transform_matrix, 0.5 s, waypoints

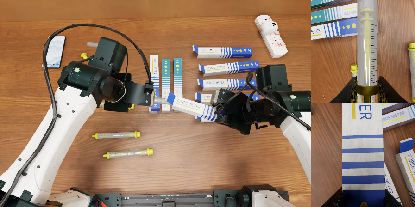R 248 -168 161, 17 46 -87, 94 -34 0, 32. L 307 103 196, 21 -26 -94, -96 14 -25, 21. Camera 68 26 801, 34 0 -94, -3 -100 -1
right matrix: 0.290 0.942 0.169 0.248 0.819 -0.336 0.465 -0.168 0.494 0.003 -0.869 0.161; gripper: 0.032
left matrix: -0.196 -0.959 0.207 0.307 -0.955 0.139 -0.260 0.103 0.221 -0.249 -0.943 0.196; gripper: 0.021

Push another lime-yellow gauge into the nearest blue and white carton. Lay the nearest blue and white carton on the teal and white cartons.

right matrix: 0.291 0.942 0.167 0.248 0.819 -0.336 0.465 -0.168 0.494 0.002 -0.869 0.161; gripper: 0.029
left matrix: -0.175 -0.963 0.207 0.305 -0.964 0.125 -0.233 0.100 0.199 -0.240 -0.950 0.193; gripper: 0.000
